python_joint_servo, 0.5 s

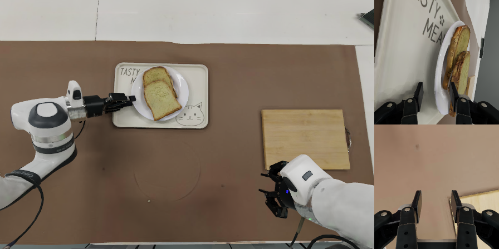R joints 18 -26 0 -144 9 123 -64, 389 -235 185, 2 15 -99, 98 -19 -1, 41. L joints 6 30 -16 -109 -79 135 40, 674 208 37, 30 -80 -52, 17 -50 85, 44. Camera 471 3 757, 15 -2 -99, 1 -100 2
right.servo_j([0.312, -0.446, 0.008, -2.512, 0.161, 2.145, -1.115])
right.gripper.move(0.041)
left.servo_j([0.103, 0.530, -0.280, -1.906, -1.372, 2.357, 0.694])
left.gripper.move(0.044)

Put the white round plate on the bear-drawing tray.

right.gripper.move(0.040)
left.servo_j([0.158, 0.343, -0.252, -1.975, -1.303, 2.218, 0.572])
